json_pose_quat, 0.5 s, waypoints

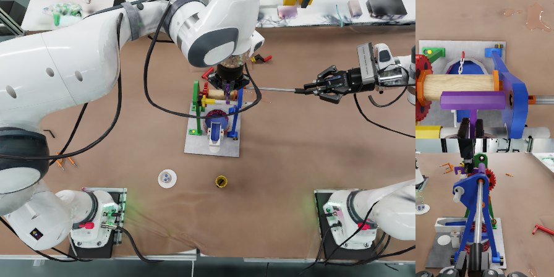R 373 -298 321, 9 87 -48, 100 -9 2, 16. L 368 -25 319, 1 0 -100, -8 -100 0, 7. Camera -10 28 930, 33 2 -94, 0 -100 -3
{"right": {"position": [0.373, -0.298, 0.321], "rotation": [0.336, -0.633, -0.584, -0.383], "gripper": 0.016}, "left": {"position": [0.368, -0.025, 0.319], "rotation": [0.000, 0.999, -0.042, 0.005], "gripper": 0.007}}

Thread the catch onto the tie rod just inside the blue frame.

{"right": {"rotation": [0.336, -0.632, -0.584, -0.382], "gripper": 0.000}, "left": {"position": [0.368, -0.031, 0.316], "gripper": 0.000}}
